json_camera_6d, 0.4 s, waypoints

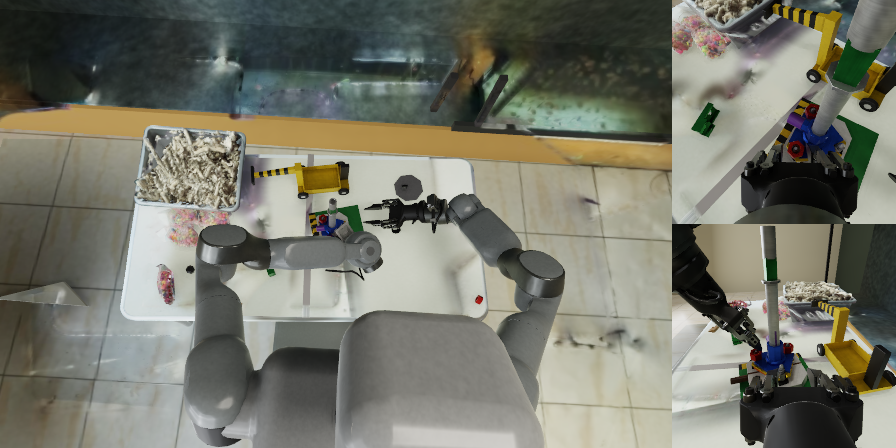R 99 -27 1330, -91 6 42, 8 -94 32, 44. L -23 46 1330, -35 -8 93, 75 -62 23, 37. Camera 1388, 1 -31 -95
{"right": {"position": [0.099, -0.027, 1.330], "rotation": [-0.412, -0.325, -0.851, 0.085, -0.944, 0.320], "gripper": 0.044}, "left": {"position": [-0.023, 0.046, 1.330], "rotation": [-0.559, -0.780, -0.281, 0.751, -0.620, 0.226], "gripper": 0.037}}

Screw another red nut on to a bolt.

{"right": {"position": [0.098, -0.027, 1.330], "rotation": [-0.412, -0.324, -0.851, 0.084, -0.944, 0.319], "gripper": 0.045}, "left": {"position": [-0.020, 0.052, 1.340], "rotation": [-0.429, -0.867, -0.252, 0.860, -0.478, 0.178], "gripper": 0.037}}
